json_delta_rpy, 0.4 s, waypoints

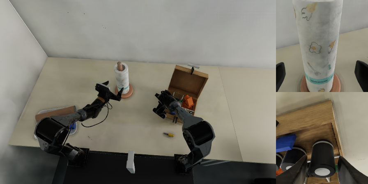R 330 -205 107, 28 -22 -93, 60 80 0, 42. L 387 127 194, 88 -38 -29, -39 -92 0, 99. Camera -97 -41 1021, 48 2 -88, 6 -100 1

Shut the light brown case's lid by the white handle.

{"right": {"position": {"x": -9.5, "y": 4.9, "z": 44.2}, "rotation": {"roll": 0.4, "pitch": -0.3, "yaw": -2.1}, "grip": 0.41}, "left": {"position": {"x": 0.1, "y": 0.0, "z": 0.2}, "grip": 1.00}}
